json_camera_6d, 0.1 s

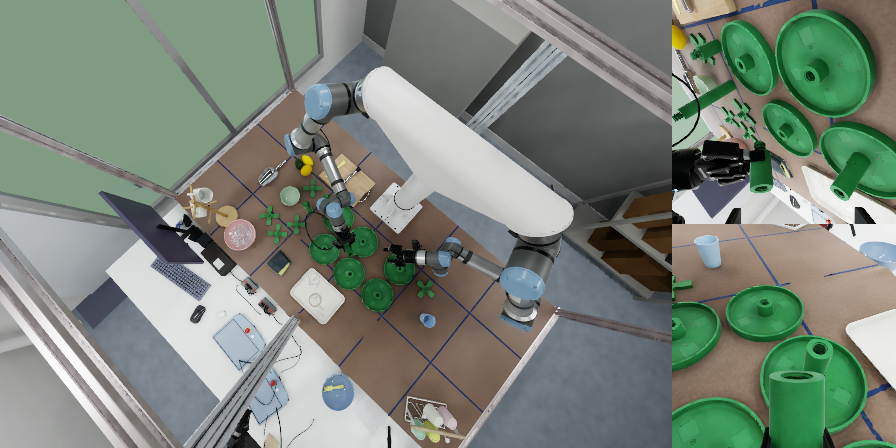R 68 145 1320, 26 72 64, -91 41 -9, 40. L 278 176 1251, -85 1 52, 34 77 54, 88. Camera 1503, 0 -17 -98
{"right": {"position": [0.068, 0.145, 1.320], "rotation": [0.328, 0.558, -0.762, -0.908, 0.408, -0.092], "gripper": 0.040}, "left": {"position": [0.278, 0.176, 1.251], "rotation": [0.396, -0.634, 0.665, 0.339, 0.773, 0.535], "gripper": 0.088}}

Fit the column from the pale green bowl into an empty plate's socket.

{"right": {"position": [0.175, 0.147, 1.307], "rotation": [0.365, 0.441, -0.820, -0.873, 0.467, -0.138], "gripper": 0.000}, "left": {"position": [0.278, 0.176, 1.251], "rotation": [0.396, -0.634, 0.665, 0.339, 0.774, 0.535], "gripper": 0.088}}
